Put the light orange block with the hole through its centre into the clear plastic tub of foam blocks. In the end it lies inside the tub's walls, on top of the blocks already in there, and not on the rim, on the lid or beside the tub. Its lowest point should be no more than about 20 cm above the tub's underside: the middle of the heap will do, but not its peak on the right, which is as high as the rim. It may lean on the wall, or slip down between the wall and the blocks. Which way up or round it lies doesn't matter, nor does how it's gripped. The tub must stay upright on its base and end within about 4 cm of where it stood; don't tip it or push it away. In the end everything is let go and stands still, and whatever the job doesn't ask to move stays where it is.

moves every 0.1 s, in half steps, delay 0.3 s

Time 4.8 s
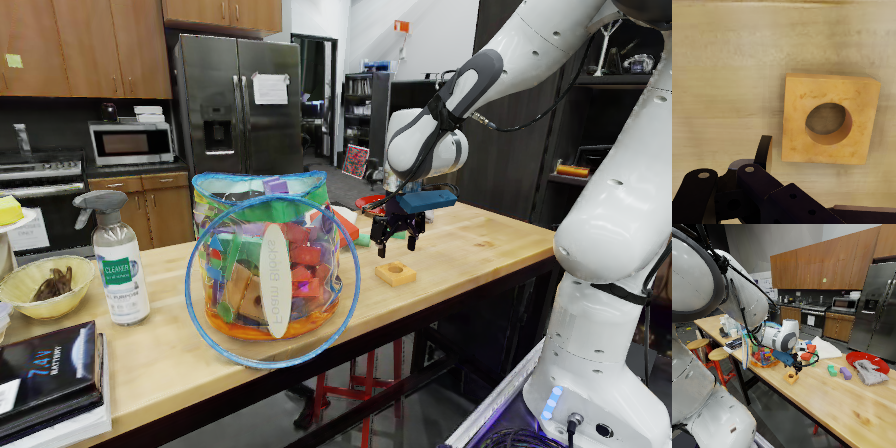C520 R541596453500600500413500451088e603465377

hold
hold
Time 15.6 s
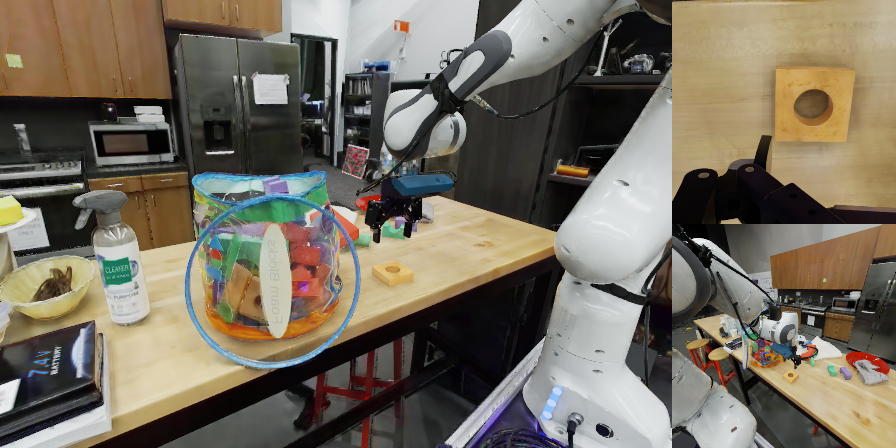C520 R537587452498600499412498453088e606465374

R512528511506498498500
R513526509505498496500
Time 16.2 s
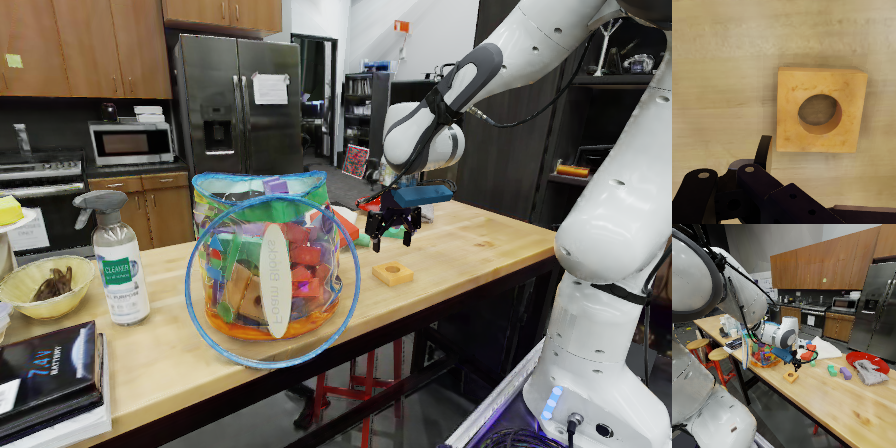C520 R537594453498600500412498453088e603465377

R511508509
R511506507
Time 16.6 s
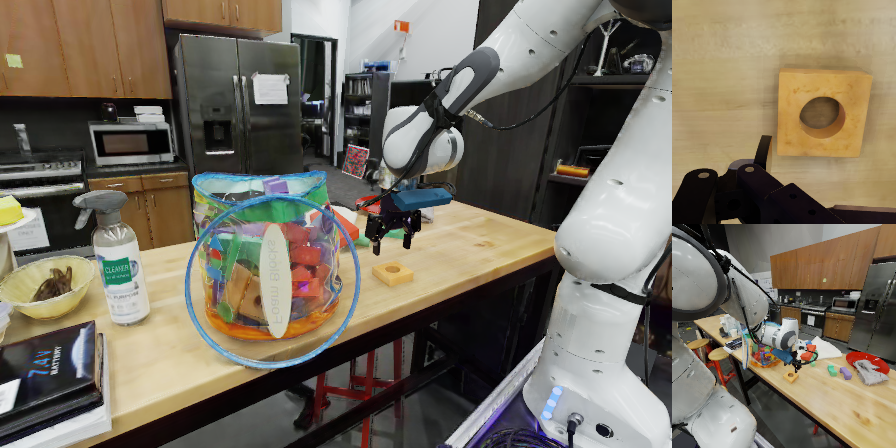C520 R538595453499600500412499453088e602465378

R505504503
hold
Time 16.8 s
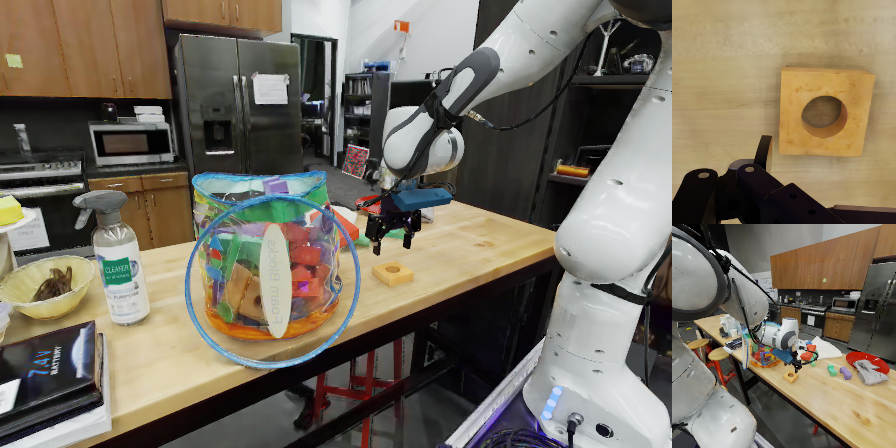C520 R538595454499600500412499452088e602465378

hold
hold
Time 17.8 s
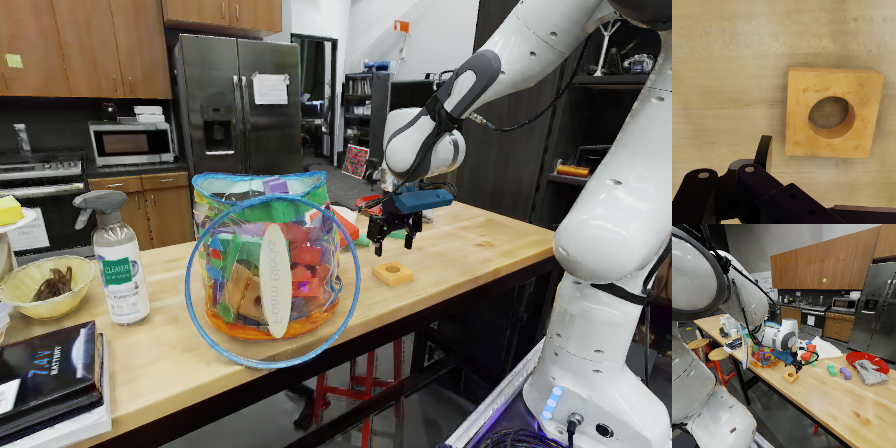C520 R539596454500600502412501452088e602465378

R498554492
R498556494
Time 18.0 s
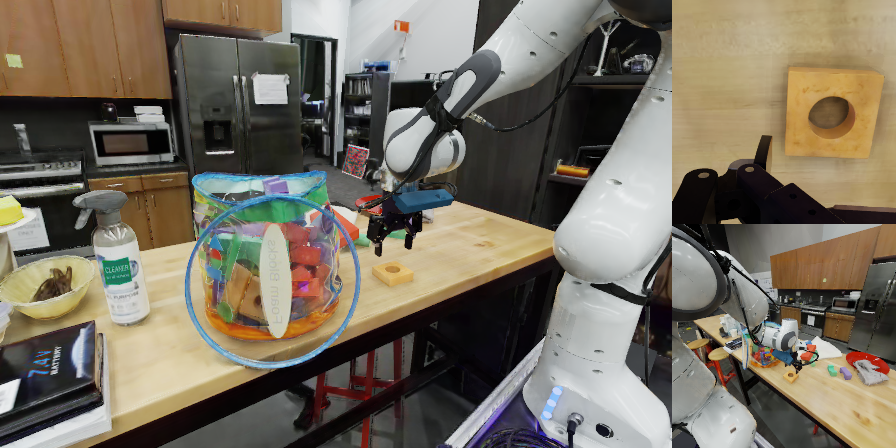C520 R539596454500600502412501453088e602465378

R497548497
R498540501
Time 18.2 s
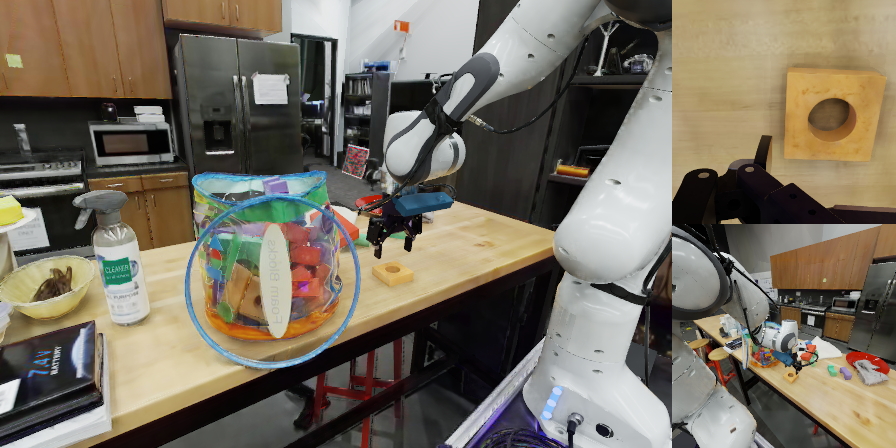C520 R539599454499600502412500453088e601465380

R498532501
R500526500
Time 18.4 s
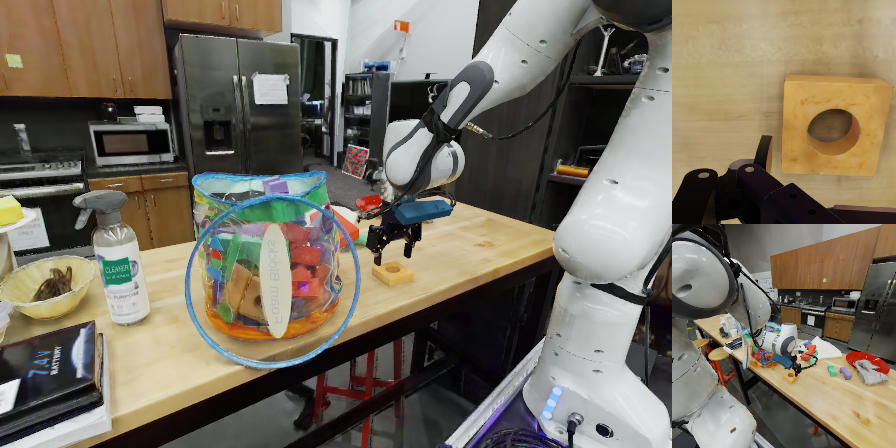C520 R539603453500600502412501452088e599466382

R500522500
R500520500
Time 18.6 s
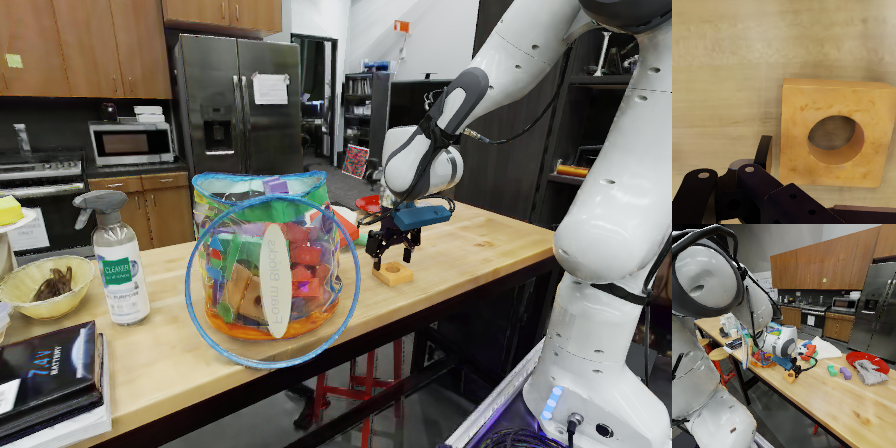C520 R538606453500600502412501452088e597466384

R500516500
R503510497
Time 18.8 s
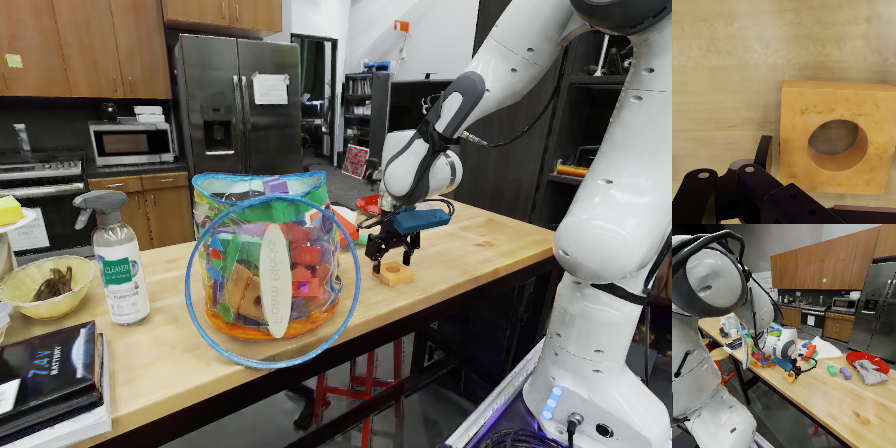C520 R538608453500600502412501452088e596466385

R505506494
R505502494
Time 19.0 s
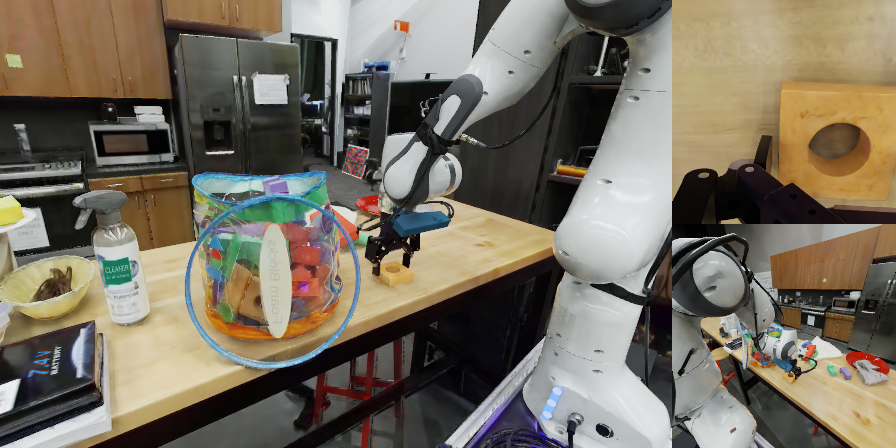C520 R538609453500600502412501452088e595467386

R503500497
hold
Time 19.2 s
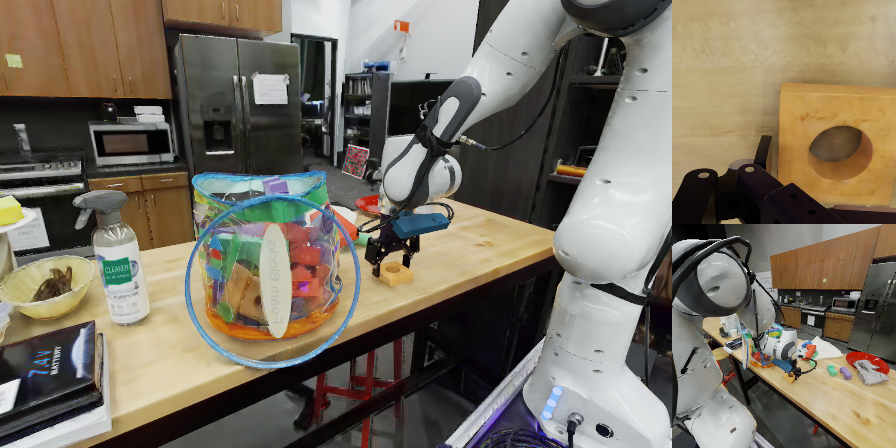C520 R538609453500600502412501452088e595467387

hold
hold
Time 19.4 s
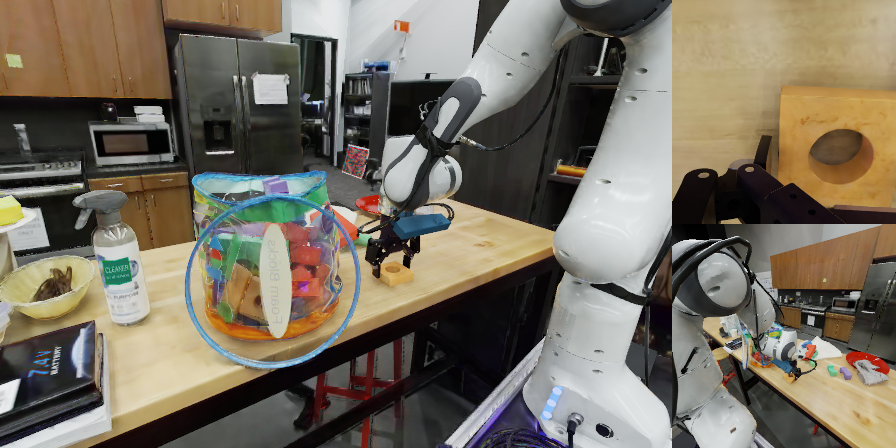C520 R539610453500600502412501452088e595467387

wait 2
R502498499498500501467
R502498499498500501467
R502498499498500501469
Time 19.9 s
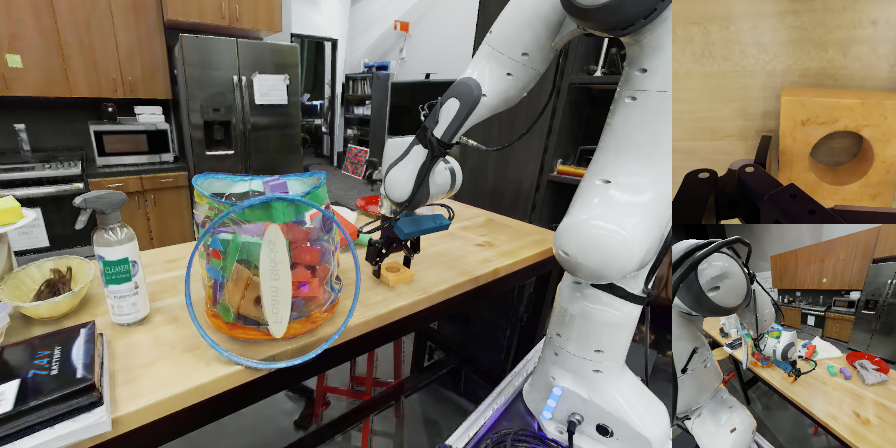C520 R539610453500600502412501452088e595467387

R502498499498500501480
R502498499498500501481
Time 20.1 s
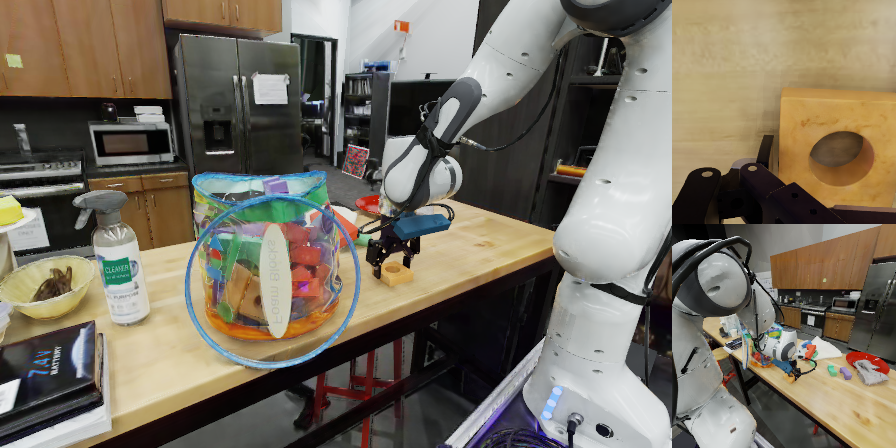C520 R539610453500600502412501452080e595467387

R502498499498500501481
R501498498498500501481
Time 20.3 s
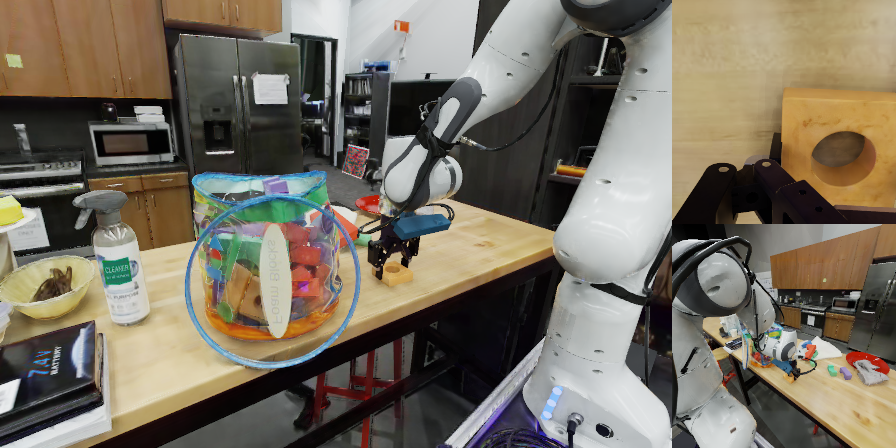C520 R539610453500600502412501452074e595467387

hold
hold
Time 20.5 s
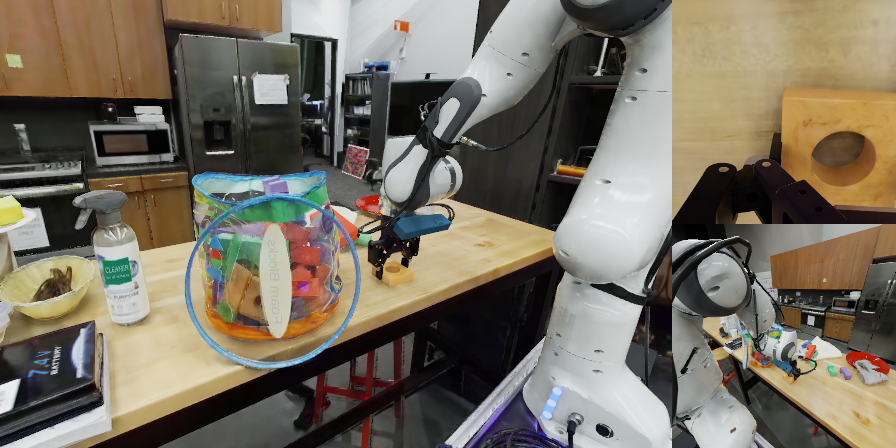C520 R539610453500600502412501453074e595467387

hold
hold
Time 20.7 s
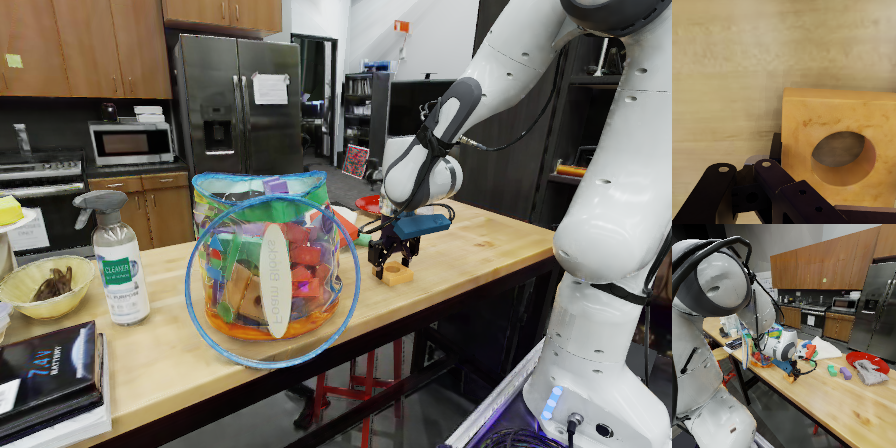C520 R539610453500600501412500453074e595467387

hold
hold
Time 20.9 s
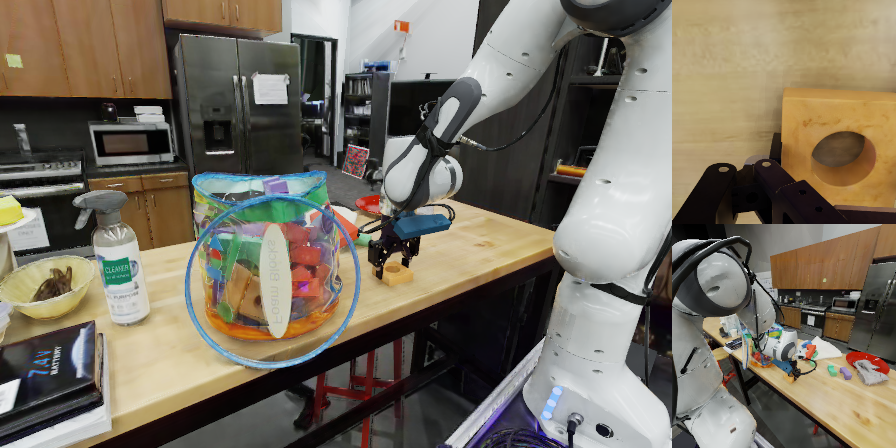C520 R539610453499600501412500453074e595467387

hold
hold
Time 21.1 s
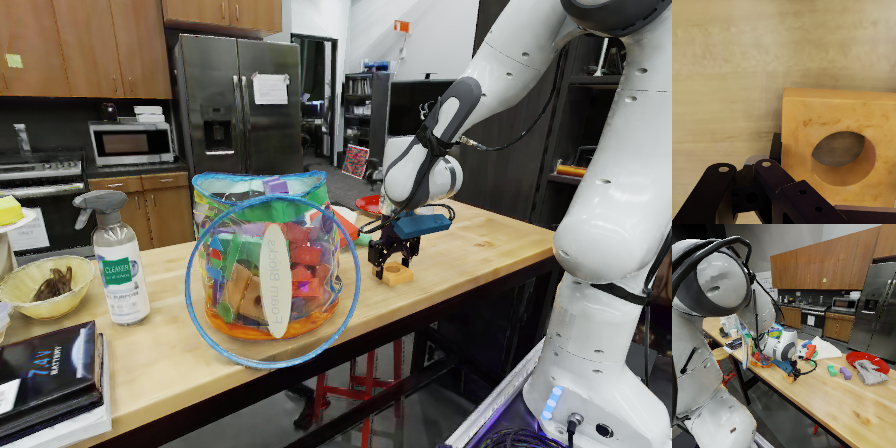C520 R539610453499600501412500453074e595467387

hold
R498472499
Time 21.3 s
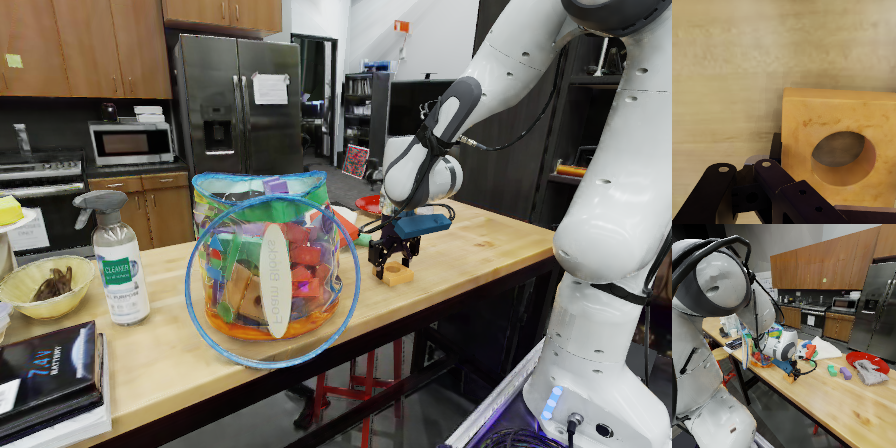C520 R539610453500600501412500453074e595467387

R498446499
R491402498
R485368498502504501490
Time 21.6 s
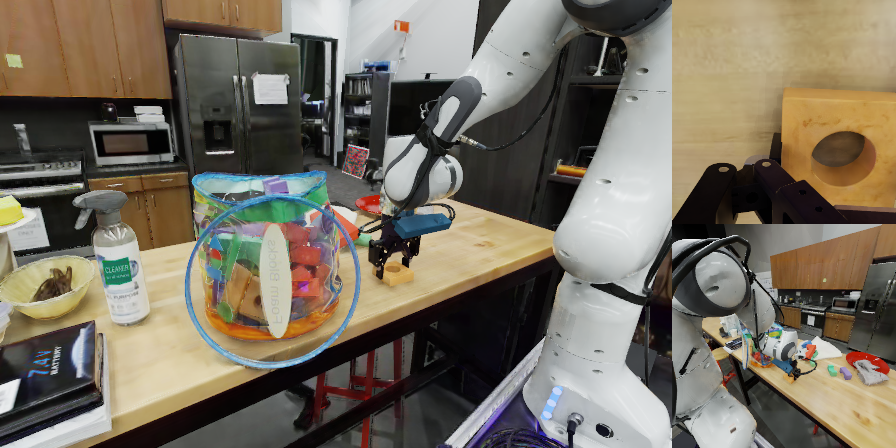C520 R539609452500600501412500452074e596467386

R477348494502506501490
R474340491502508501490
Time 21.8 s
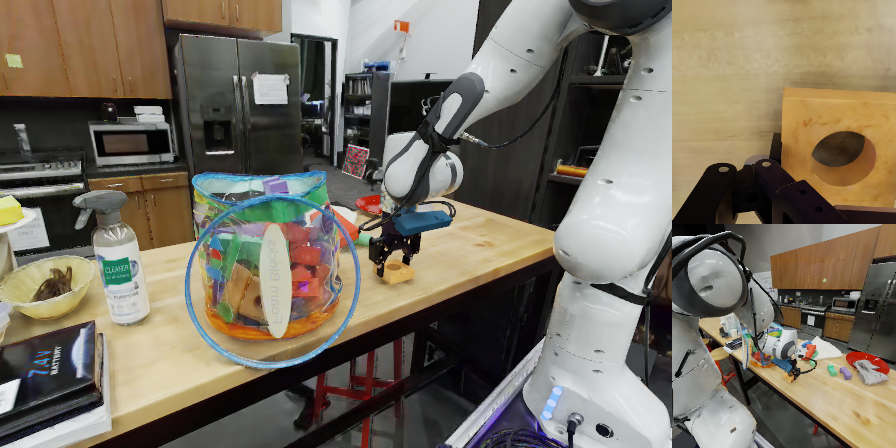C520 R539605452500600500412500452074e598466383

R469344488502510501490
R465348488502512499490
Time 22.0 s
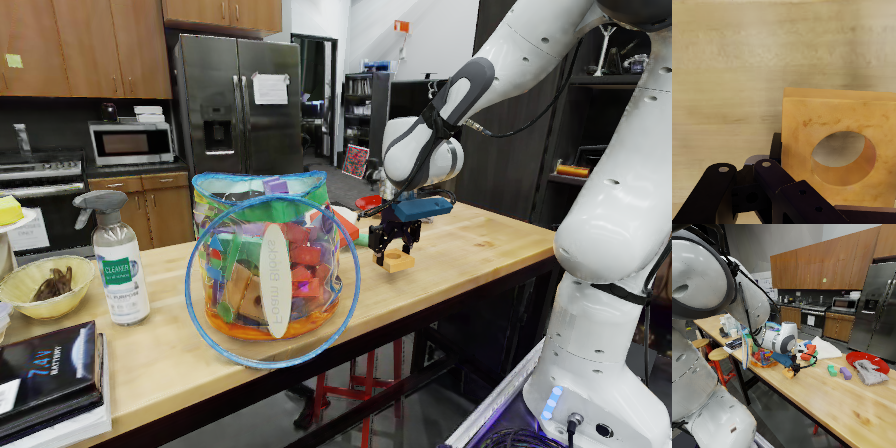C520 R538594452500600500412500452074e603465377

R459354487504512499490
R455358489504514499490
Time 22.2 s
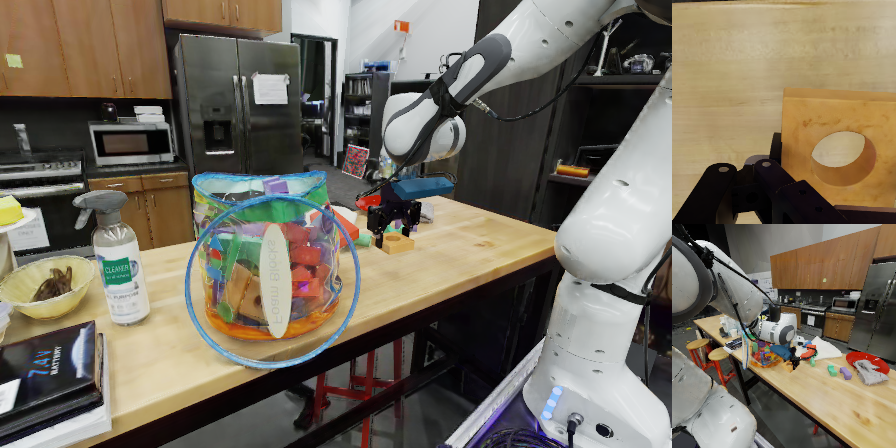C520 R536582451499600500412499453074e608465371

R448362488503514497490
R442364488501514498490
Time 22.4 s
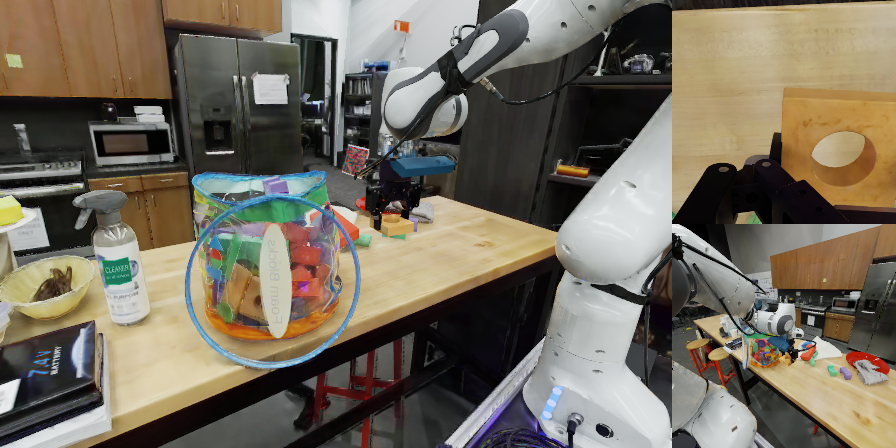C520 R534571449499600500411499453074e612466366

R433366487501514498490
R425370487501514498490
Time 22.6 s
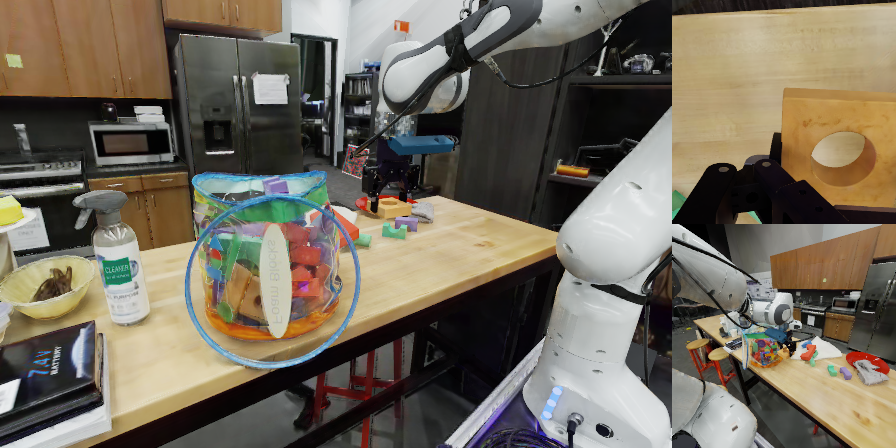C520 R531560447498600501411499455074e614466364

R412380485501514498490
R402388481501516496490
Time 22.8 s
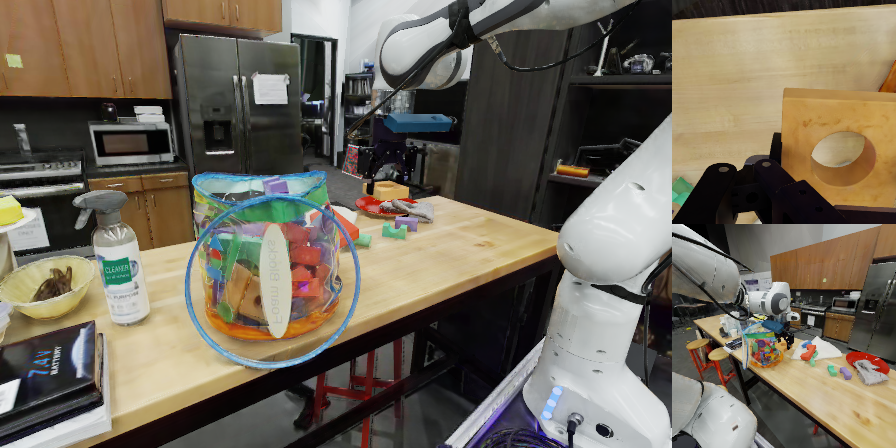C520 R528549445498600501410499456074e615467362

R397414485501516496490
R399442491499514496490
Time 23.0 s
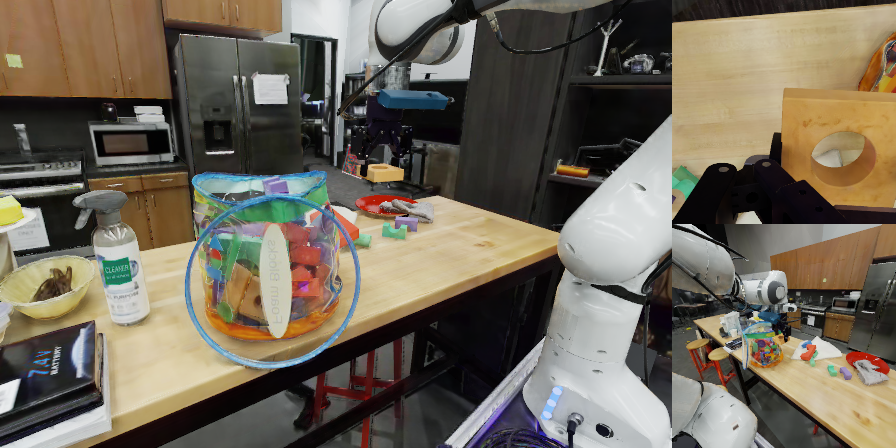C520 R523539442498600501410498457074e615467362

R408466501499514496490
R420480505496512495490
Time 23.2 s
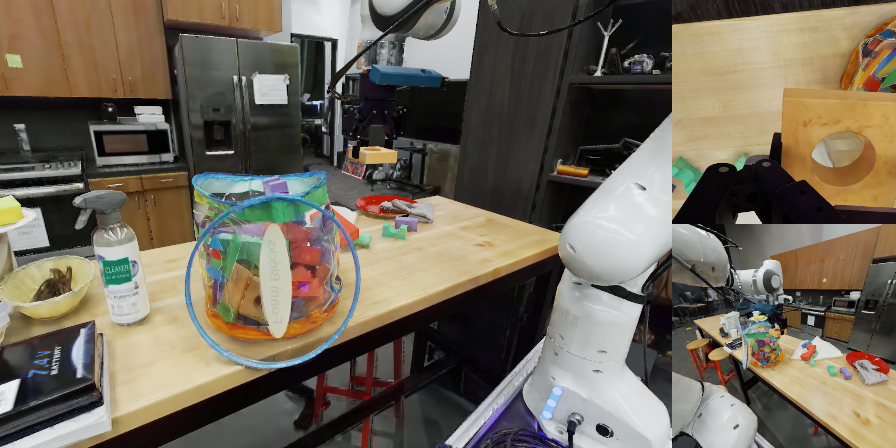C520 R518530438497600502409499458074e613466363

R436490511498512494490
R443496511499512496490
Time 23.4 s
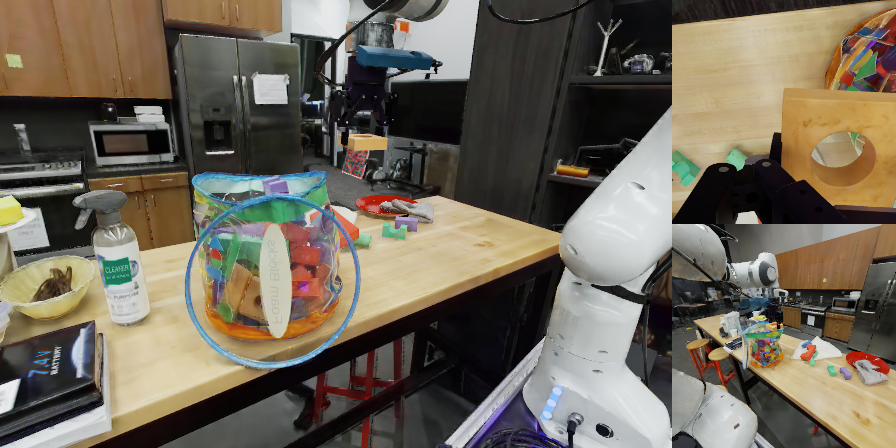C520 R512526436497600502409499459074e611466364

R447500512499512496490
R451502511499512498490
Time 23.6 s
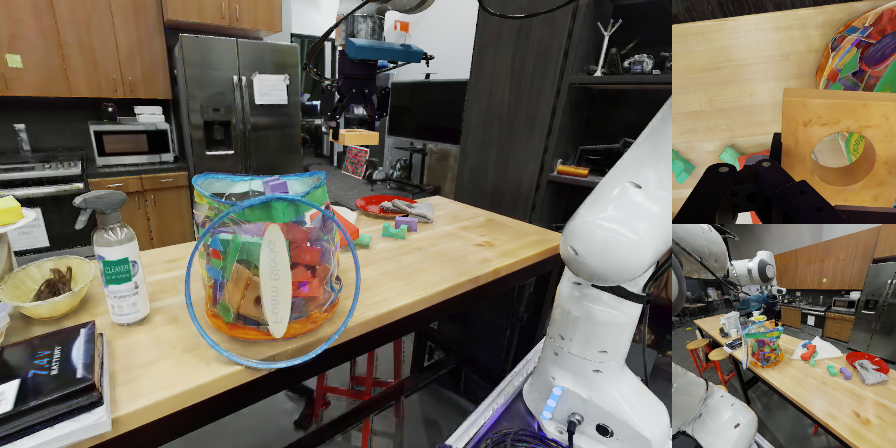C520 R509524435498600501408499460074e608466366

R453504512499512498490
R455504511499512498490
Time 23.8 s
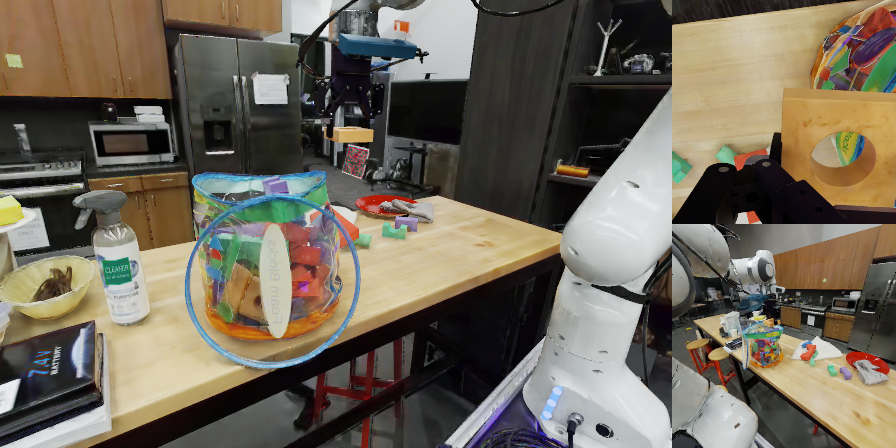C520 R507523435498600501408499460074e607465367

R457504511499510496490
R457506511499510496490
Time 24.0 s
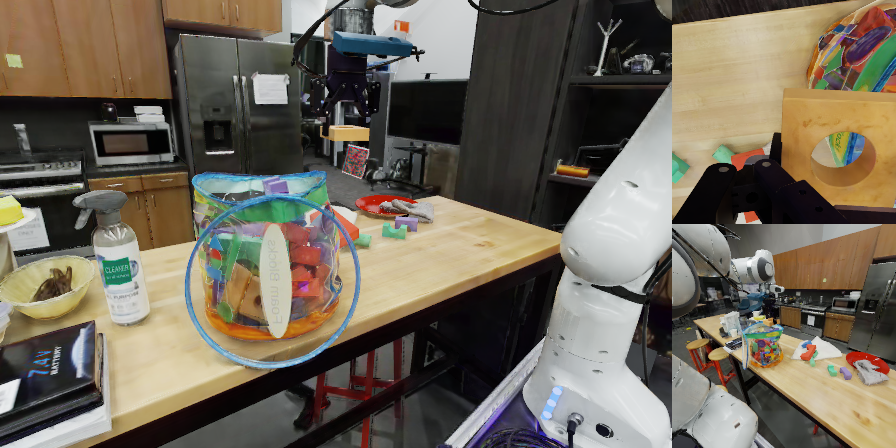C520 R505522434498600501408499461074e606465368

R460506512501510498490
R465508515501510498490
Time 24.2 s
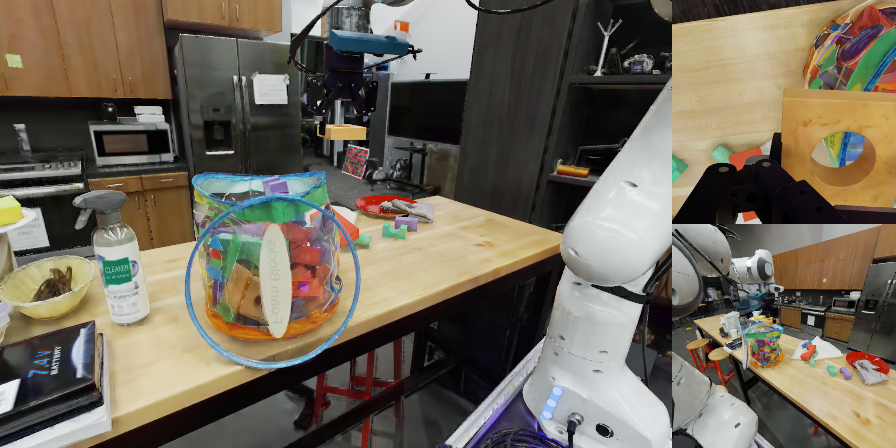C520 R503522434498600501408499461074e605465369

R472510517501510498490
R475512520501510498490
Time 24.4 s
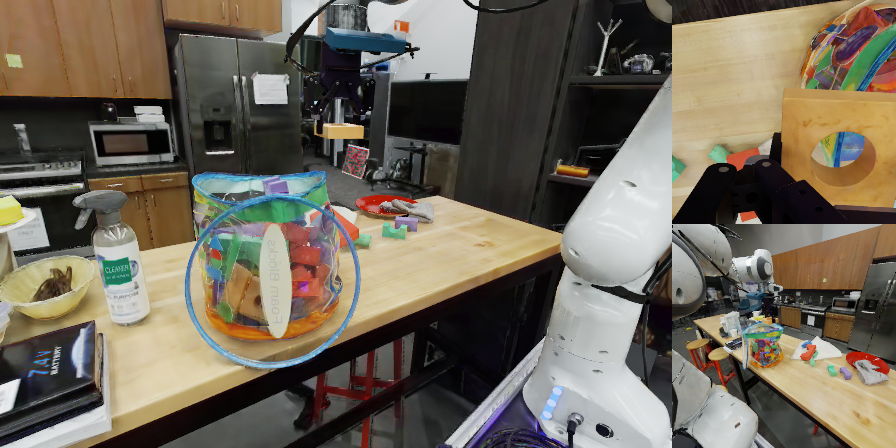C520 R502521433498600501408499461074e604465369

R477512520501510498490
R477512520501510498490
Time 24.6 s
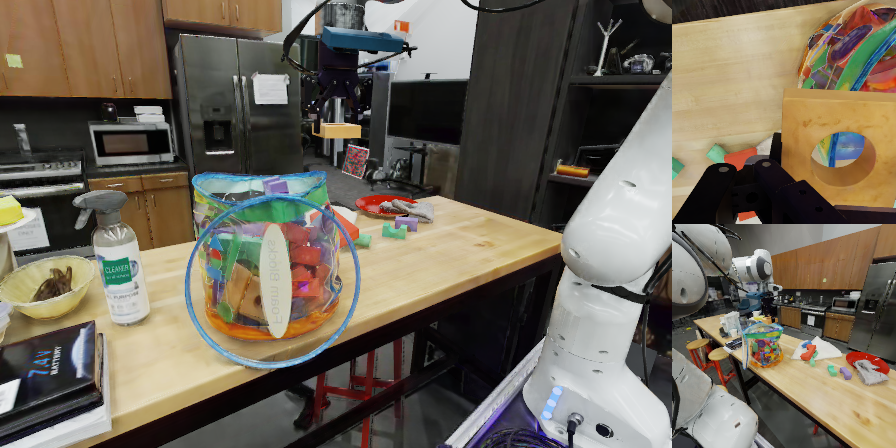C520 R501521433498600501408499461074e604465370

R477512520501510498490
R479512519501508498490
